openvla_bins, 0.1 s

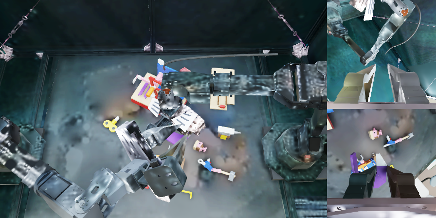R 64 69 846, 24 62 74, 71 41 -58, 19. L 30 47 545, 71 -52 46, -48 -85 -22, 22. Camera 961, 1 -45 -89

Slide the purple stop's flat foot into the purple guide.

128 128 128 128 128 128 0 130 133 138 130 122 128 104
